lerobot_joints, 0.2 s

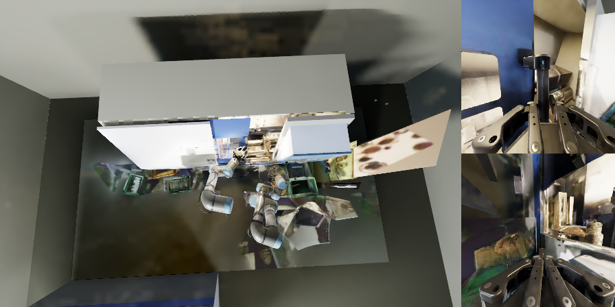R joints -107 -61 -150 -38 96 -109, 278 -409 367, 39 3 -92, 92 6 39, 0. L joints -99 -94 -135 29 63 -4, 498 -119 552, 76 -59 -27, -55 -81 22, 28. Camera 162 34 2226, 16 0 -99, 2 -100 0
{"right_j1.pos": -106.6, "right_j2.pos": -60.9, "right_j3.pos": -149.8, "right_j4.pos": -38.0, "right_j5.pos": 96.5, "right_j6.pos": -109.1, "right_grip.pos": 0, "left_j1.pos": -99.3, "left_j2.pos": -94.1, "left_j3.pos": -134.7, "left_j4.pos": 29.4, "left_j5.pos": 63.5, "left_j6.pos": -4.5, "left_grip.pos": 32}

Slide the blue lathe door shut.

{"right_j1.pos": -118.2, "right_j2.pos": -63.8, "right_j3.pos": -143.1, "right_j4.pos": -40.8, "right_j5.pos": 102.0, "right_j6.pos": -119.6, "right_grip.pos": 0, "left_j1.pos": -108.6, "left_j2.pos": -99.2, "left_j3.pos": -128.9, "left_j4.pos": 29.8, "left_j5.pos": 71.9, "left_j6.pos": -7.7, "left_grip.pos": 31}
